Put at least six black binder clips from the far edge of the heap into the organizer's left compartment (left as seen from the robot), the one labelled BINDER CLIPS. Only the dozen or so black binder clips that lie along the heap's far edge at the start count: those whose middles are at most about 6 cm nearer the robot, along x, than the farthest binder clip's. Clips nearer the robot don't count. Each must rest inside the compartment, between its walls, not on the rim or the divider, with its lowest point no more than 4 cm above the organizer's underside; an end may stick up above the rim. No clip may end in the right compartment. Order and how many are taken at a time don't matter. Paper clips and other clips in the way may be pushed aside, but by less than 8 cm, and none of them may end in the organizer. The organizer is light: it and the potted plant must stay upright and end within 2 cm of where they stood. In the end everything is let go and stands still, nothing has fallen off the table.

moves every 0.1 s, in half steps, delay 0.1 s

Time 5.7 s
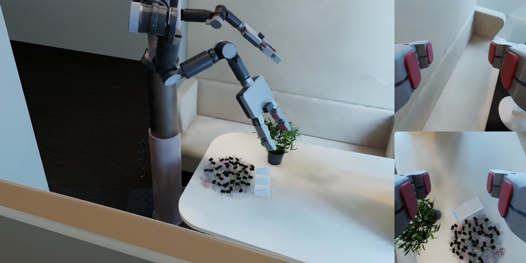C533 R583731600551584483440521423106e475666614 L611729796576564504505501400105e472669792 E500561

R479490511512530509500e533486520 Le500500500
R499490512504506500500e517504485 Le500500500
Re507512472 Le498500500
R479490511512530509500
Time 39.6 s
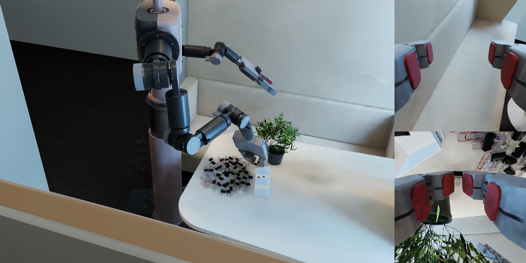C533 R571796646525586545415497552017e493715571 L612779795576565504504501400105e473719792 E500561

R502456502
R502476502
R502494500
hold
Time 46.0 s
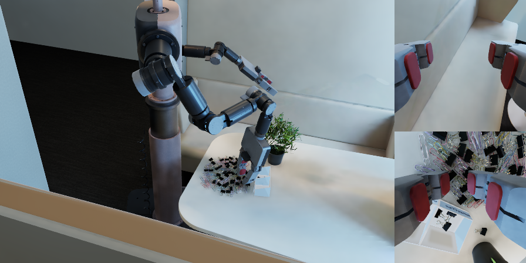C533 R553799619482598513464481592036e514703585 L611779796576565504505501400105e472719792 E500561

R485502481
R485502479
R483502477
R481500477
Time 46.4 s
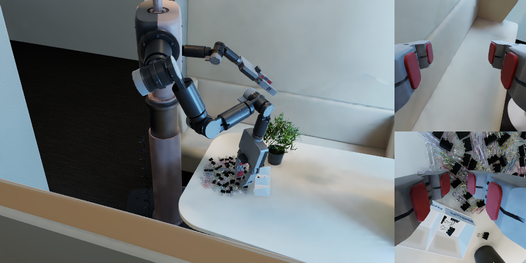C533 R550799615482598513464481591036e511706582 L611779796576565504505501400105e472719792 E500561

R481500477
R483502477
R485502477
R487502481
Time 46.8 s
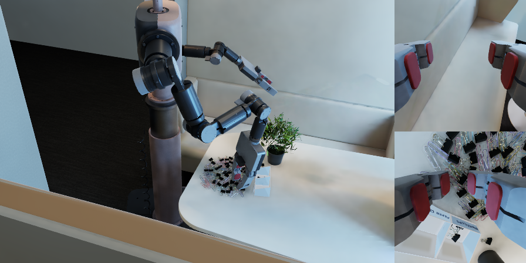C533 R546799610482598513464481592036e508708579 L611779796576565504505501400105e472719792 E500561

R489502485
R491502487
R494500494
Re496504508
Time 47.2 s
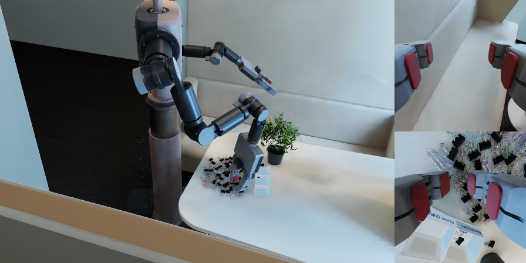C533 R544799607482598513464481592036e506709577 L611779796576565504505501400105e472719792 E500561

R500488500
R500476502
R506476498498480494500
R508482494499460490500
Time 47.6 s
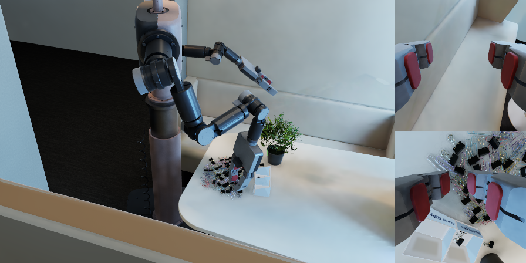C533 R543797606482598512462482591037e506709577 L611779796576565504505501400105e472719792 E500561

R511488491499444488500
R513494487499432486500
R513498487499430486500
R511498487497430486500
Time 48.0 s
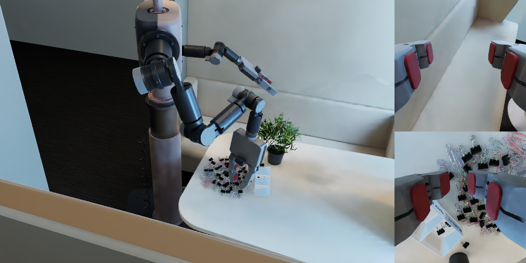C533 R546794604488599504425488565037e507708574 L611779796576565504505501400105e472719792 E500561

R511500487497432486500e489504479
R511504487499434486500e485506475
R509506490499448490500
R507508490498460492500
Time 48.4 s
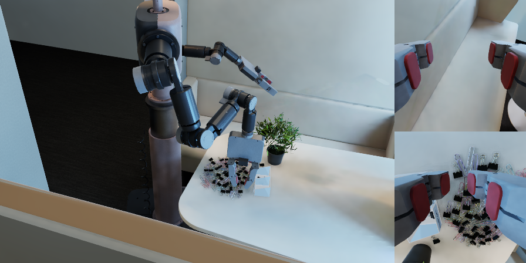C533 R548794602497600499402497521036e505709569 L611779796576565504505501400105e472719792 E500561

R504512494500480496500
R498516496
R498516500
R498514500
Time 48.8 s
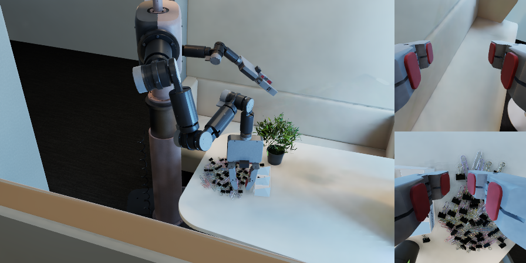C533 R549796601500600499400500509037e504709566 L611779796576565504505501400105e472719792 E500561

R500508498
hold
hold
hold
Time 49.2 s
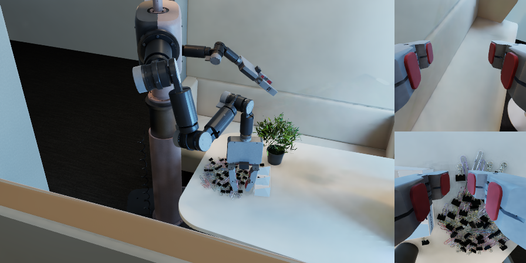C533 R549798601500600499400500508037e503709566 L611779796576565504505501400105e472719792 E500561

hold
R496508498500496500500
R494516494500492500500
R496520494
R498518498
R498514500500500500495
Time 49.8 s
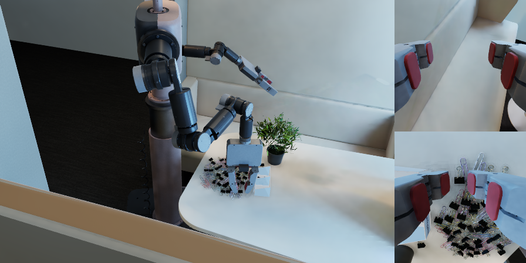C533 R549801600500600499400500505037e502709565 L611779796576565504505501400105e472719792 E500561

R500512500500500500495
R500508500
R500504500
R500502500
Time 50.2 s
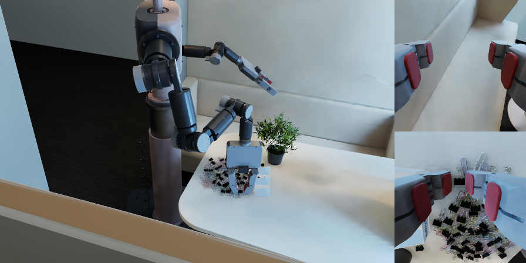C533 R549802600500600499400500505031e502709565 L611779796576565504505501400105e472719792 E500561

R500504500
R500504498500500500487
R500504500500500500487
hold
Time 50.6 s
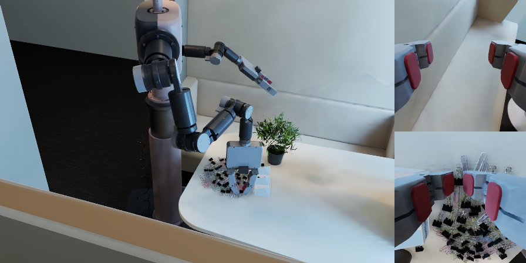C533 R549803600500600499400500505017e501710565 L611779796576565504505501400105e472719792 E500561

hold
hold
hold
R498490500
R500480500
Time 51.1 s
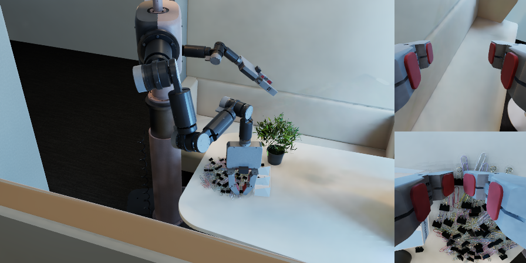C533 R549803600500600499400500505017e502709565 L611779796576565504505501400105e472719792 E500561

R502462500
R502448500
R502450502
R502456502
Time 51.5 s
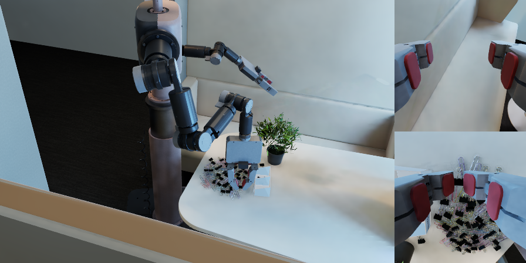C533 R548795600499600499400499504017e503708565 L611779796576565504505501400105e472719792 E500561

R502476502
R502494502e500504508
Re498506508
hold
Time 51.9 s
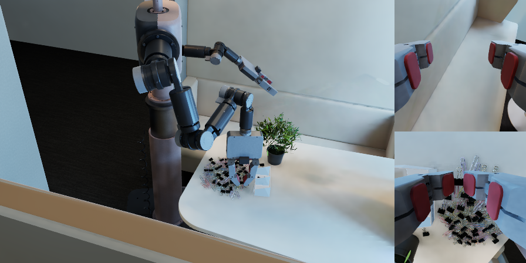C533 R548790600500600499400500505017e505708566 L611779796576565504505501400105e472719792 E500561

hold
hold
R521500519500502500500
R540498540500506500500
R561494563500508500500
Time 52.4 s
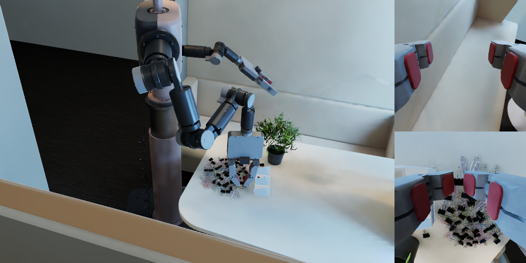C533 R550791602499600499400499507017e507707569 L611779796576565504504501400105e472719792 E500561

R574496576500510500500
R576496580500510498500
R570498576500510500500
R553504557500508500500
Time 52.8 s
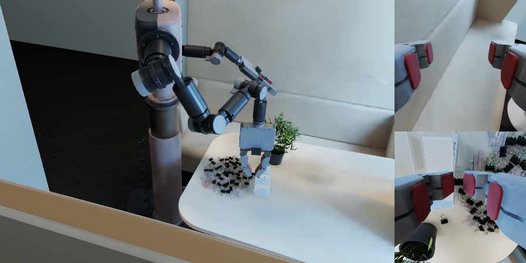C533 R565790617499600499401499514017e517700582 L612779796576565504504501400105e472719792 E500561

R536508538
R515516517
R504518504
R500514500500500500511
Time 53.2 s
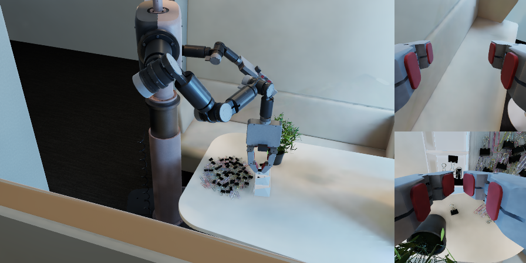C533 R572793624499600499401500517017e523694591 L611779796576565504505501400105e472719792 E500561

R498508500500500500511
R500504500
hold
hold
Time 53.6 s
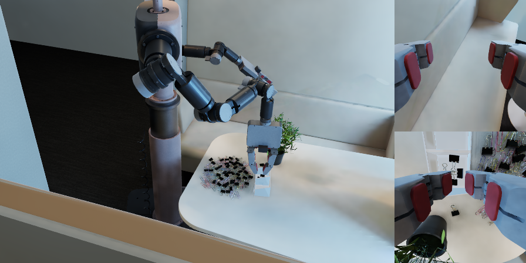C533 R572794624500600499401500517026e523694591 L611779796576565504505501400105e472719792 E500561

hold
hold
hold
hold
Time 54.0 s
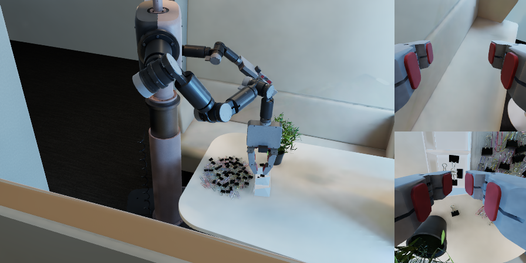C533 R572794624500600499401500516027e523694591 L611779796576565504505501400105e472719792 E500561

R500496500
R498492500500502500505
R498488500500502500507
R500484502
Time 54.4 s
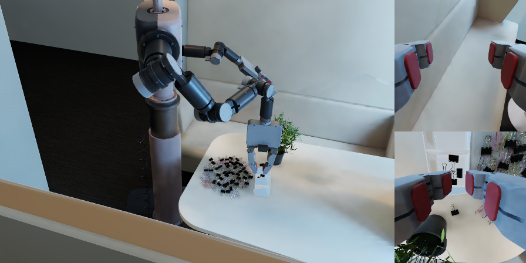C533 R572793624500600499401500517031e523694591 L611779796576565504505501400105e472719792 E500561

R478486491498500506500
R455490479495502510500
R428496470495502514506
R410500463493502518505
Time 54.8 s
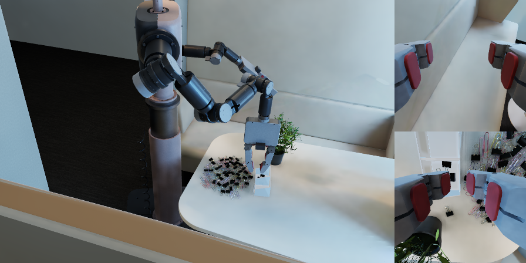C533 R565790621495600497402496517035e522695590 L611779796576565505505501400105e472719792 E500561

R408506461493502518500
R412508463493502518500
R436512470495502514500
R457514482498502508500e480522501
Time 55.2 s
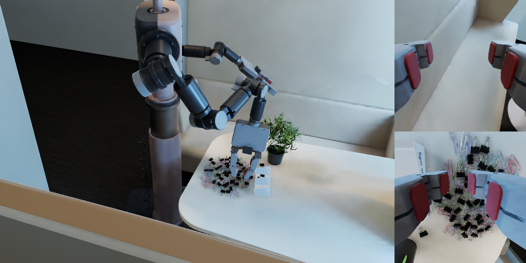C533 R547791613482598491403484519038e518700587 L611779796576565505505501400105e472719792 E500561

R478516491e484516505
R492520502
R500516500
R500514500
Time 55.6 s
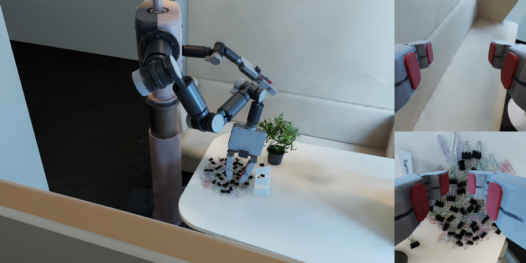C533 R543794612480597491404482520038e515703587 L611779796576565504505501400105e472719792 E500561

R500508500
hold
hold
hold
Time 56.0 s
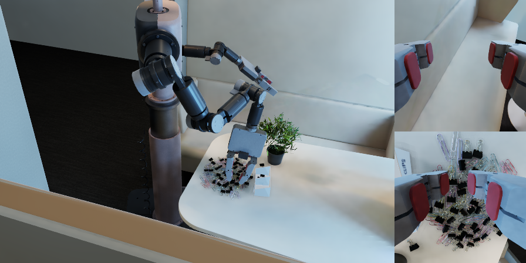C533 R543795612479597491404482520038e515703587 L611779796576565504505501400105e472719792 E500561

R492502502
R484504503
R480508503
R480510503
R488512501
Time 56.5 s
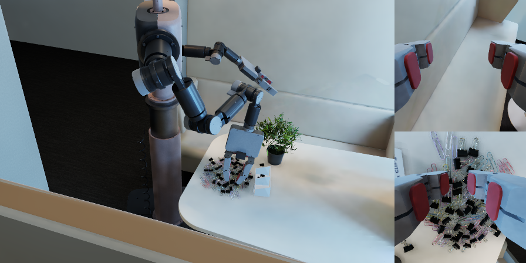C533 R540796613480598491404482520038e513705587 L611779796576565504505501400105e472719792 E500561

R498514502
R500512500
R500510500
R500506500
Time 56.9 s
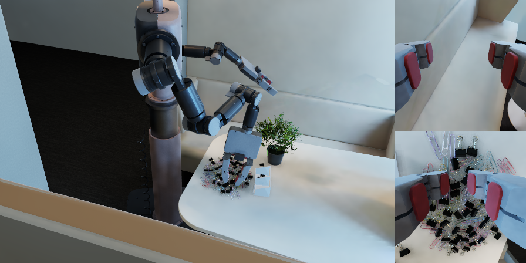C533 R539798613480597491404482520037e512706586 L611779796576565504505501400105e472719792 E500561

R500502500
R500502494
R505502488
R509502480
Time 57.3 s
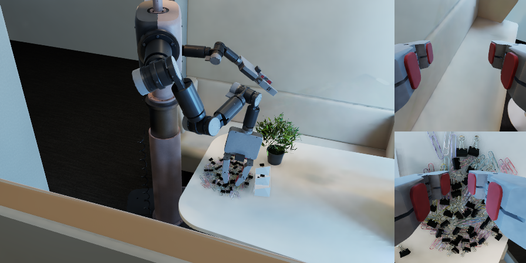C533 R539799612480598491404482519036e512706586 L611779796576565504505501400105e472719792 E500561

R509502476
R512502473
R514502473
R514502473
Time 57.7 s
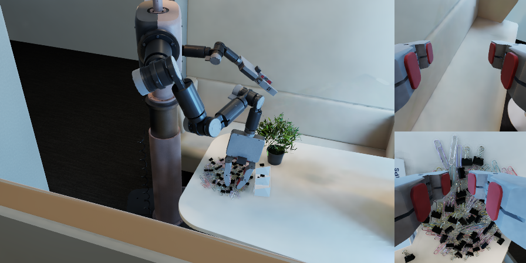C533 R541799607480597491404482519037e513705583 L611779796576565504505501400105e472719792 E500561

R511500475
R509500478
R507500484
R504500492
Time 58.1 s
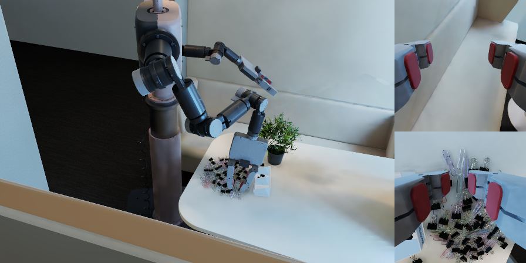C533 R544799603480597491404482520037e513704581 L611779796576565504505501400105e472719792 E500561

R500498498
R500488498
R500476500
R512476503505502490500
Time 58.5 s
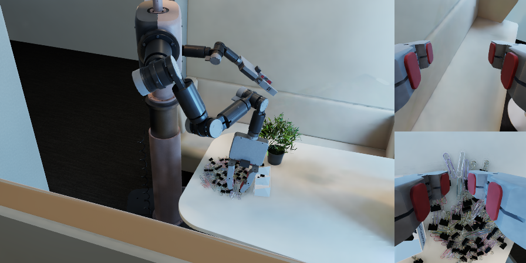C533 R543798602479597491404481520038e513704580 L611779796576565504505501400105e472719792 E500561

R524480503507504478500
R524494499510506472500
R526508501512506471500
R512516499505504484500e455528487
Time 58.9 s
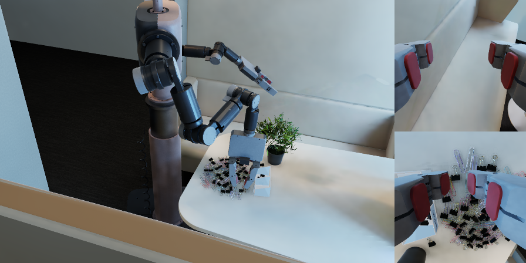C533 R549794603495600497403496522038e507709575 L611779797576565505505501400105e472719792 E500561

R498518498e482514505
R498516502
R500514500
R500508500
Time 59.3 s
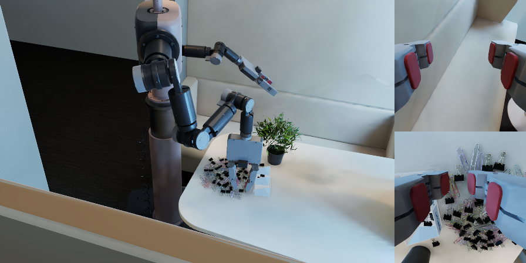C533 R549798602500600499403500523038e501712573 L611779796576565504504501400105e472719792 E500561

hold
hold
hold
R500506498502494500500
R500512496502488500500
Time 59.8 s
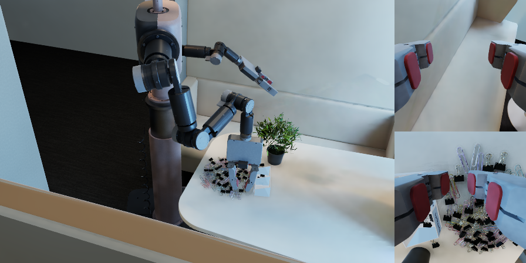C533 R550798602500600499403500522038e501712573 L611779796576565504504501400105e472719792 E500561

R498516494500494500496
R500518498
R500516500
R500512500
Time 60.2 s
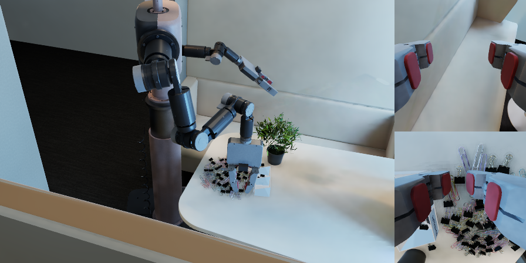C533 R550801602500600500402500519033e500712571 L611779796576565504504501400105e472719792 E500561

R498506500
R500504500
hold
R500502500
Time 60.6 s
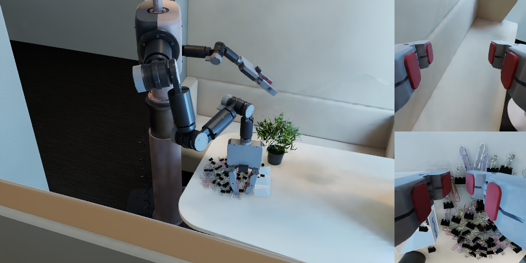C533 R550802602500600499402500519032e500712571 L611779796576565504504501400105e472719792 E500561

R498504500500500500485
R500504498500500500485
R500502500
R500502500
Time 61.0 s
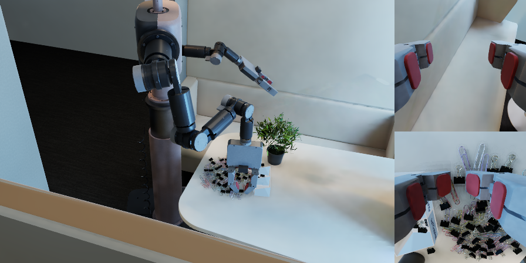C533 R550803602500600499402500519017e500712571 L611779796576565504504501400105e472719792 E500561

hold
hold
R500490500
R498480500
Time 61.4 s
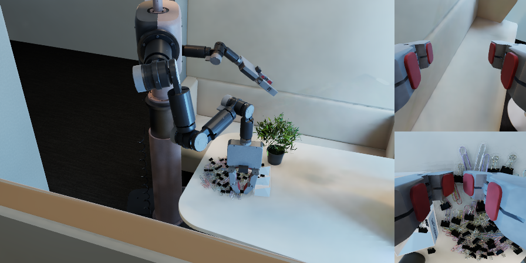C533 R550803602500600499402500519018e500712571 L611779796576565504504501400105e472719792 E500561

R500462500
R502448500
R504450502
R504456502
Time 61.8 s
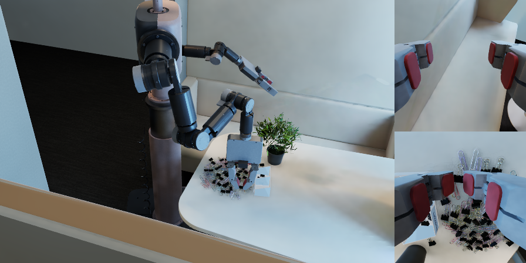C533 R549795601499600499402499518018e501711571 L611779796576565504504501400105e472719792 E500561

R502476502
R502492502
hold
hold
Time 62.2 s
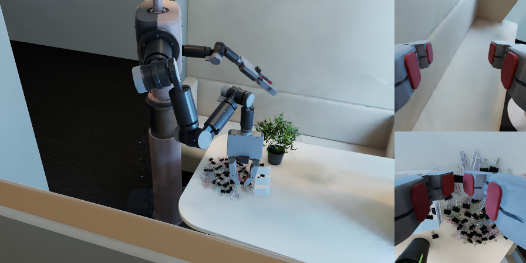C533 R549790601500600499402500518018e504710573 L611779796576565504504501400105e472719792 E500561

hold
R517498517
R532494534
R557492555500498500500
R573496570
R575498572
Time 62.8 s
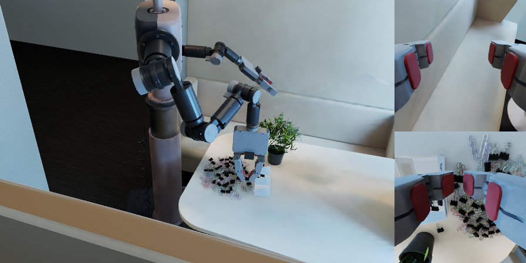C533 R557790609499600499402499519018e510706579 L612779796576565504504501400105e473719792 E500561

R569502567500496500500
R552506549
R534510532
R513516515
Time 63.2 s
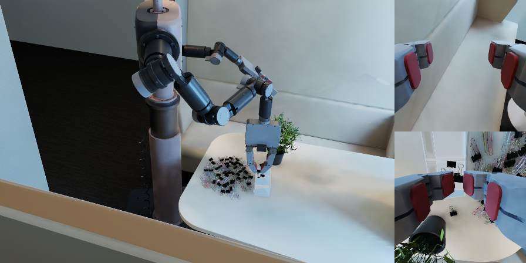C533 R570791622499600499401499517018e521696590 L611779796576565504505501400105e472719792 E500561

R504516504
R500514500500500500511
R500510500500500500511
R500504500
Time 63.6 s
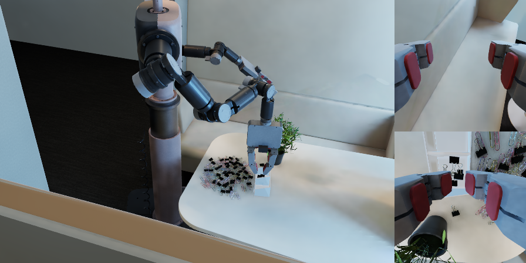C533 R572794624499600499401500517027e522695592 L611779796576565504505501400105e472719792 E500561

hold
hold
hold
hold
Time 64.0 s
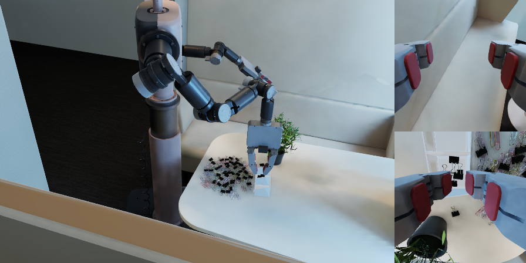C533 R572794624499600499401500517027e522695592 L611779796576565504505501400105e472719792 E500561

hold
hold
hold
R500498500
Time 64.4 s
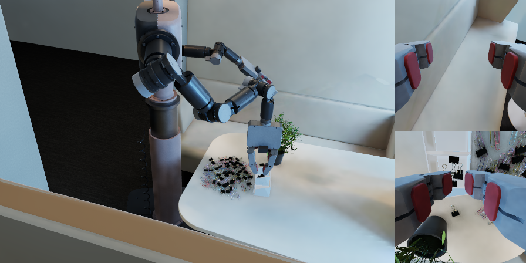C533 R572794624499600499401500517028e522695592 L611779796576565504505501400105e472719792 E500561

R500494500
R500488500498500500506
R500482500498500500507
R490486507502520504500
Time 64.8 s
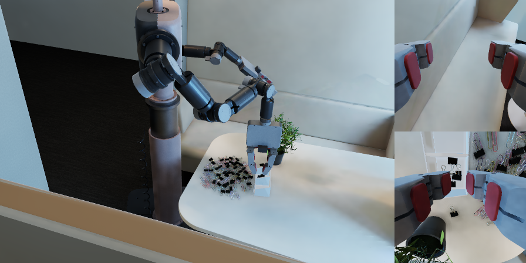C533 R571793623499600499401499517033e522695593 L611779796576565504505501400105e472719792 E500561

R479490515502538508500
R469492522501554512505
R463494526501564514500
R461498526503566514500
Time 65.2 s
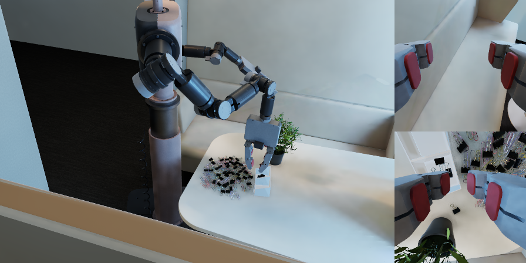C533 R566790627492600501412493547036e522693596 L611779796576565504505501400105e472719792 E500561

R461500526503566514500
R463504524501562514500
R465506524501560514500
R471508518503548510500
